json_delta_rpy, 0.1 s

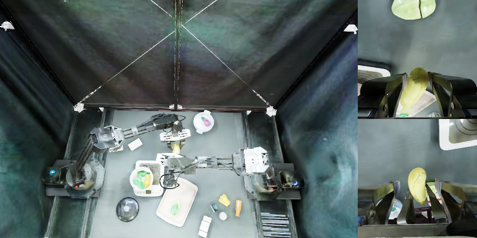R 83 1 142, 33 -5 -94, 18 98 2, 53. L 147 -6 101, -26 -6 -96, 19 -98 1, 34. Camera -218 4 1217, 43 -2 -90, 1 -100 3

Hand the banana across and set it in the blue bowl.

{"right": {"position": {"x": 0.0, "y": 0.7, "z": 0.3}, "grip": 0.87}, "left": {"position": {"x": -0.1, "y": -0.6, "z": 0.4}, "grip": 0.00}}
